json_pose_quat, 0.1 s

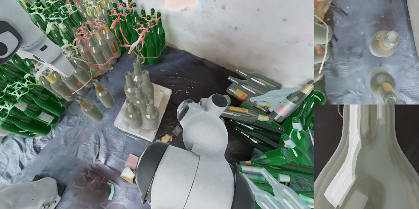R 602 -394 42, 0 0 -100, 98 22 0, 66. L 492 249 405, 0 1 -100, -20 -98 0, 51. Camera 269 -223 866, 39 12 -91, 30 -95 0
{"right": {"position": [0.602, -0.394, 0.042], "rotation": [0.000, -0.625, -0.781, 0.000], "gripper": 0.066}, "left": {"position": [0.492, 0.249, 0.405], "rotation": [0.003, -0.995, 0.103, 0.003], "gripper": 0.051}}

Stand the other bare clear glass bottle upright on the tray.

{"right": {"position": [0.602, -0.393, 0.050], "rotation": [0.001, -0.625, -0.781, -0.001], "gripper": 0.026}, "left": {"gripper": 0.052}}
